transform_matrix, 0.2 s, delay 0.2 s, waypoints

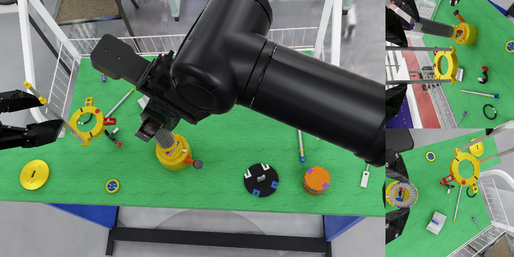R 443 16 243, 20 46 -87, 93 -38 2, 43. L 423 179 308, 56 -44 -70, 62 78 0, 61. Camera 160 -200 874, 38 19 -91, 10 -98 -16
right matrix: 0.319 0.926 0.203 0.443 0.805 -0.378 0.458 0.016 0.501 0.017 -0.865 0.243; gripper: 0.043
left matrix: -0.547 0.620 0.563 0.423 0.436 0.785 -0.440 0.179 -0.715 0.005 -0.699 0.308; gripper: 0.061

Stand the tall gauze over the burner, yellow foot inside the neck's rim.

right matrix: 0.371 0.901 0.226 0.443 0.783 -0.434 0.445 0.015 0.499 0.012 -0.867 0.236; gripper: 0.000
left matrix: -0.547 0.621 0.562 0.424 0.436 0.784 -0.441 0.179 -0.714 0.004 -0.700 0.308; gripper: 0.021
